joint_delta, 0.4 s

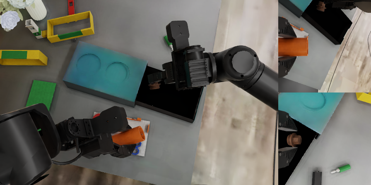R joints -60 -31 60 -91 -136 40 -71, 505 -21 83, 26 27 -93, 11 -96 -25, 38. L joints 77 109 82 -139 74 55 -21, 319 97 141, 9 -50 -86, -99 -15 -1, 43. Camera 197 81 901, 31 -4 -95, -12 -99 0

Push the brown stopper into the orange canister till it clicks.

R500504502510507504509501 L500500500500500500500488
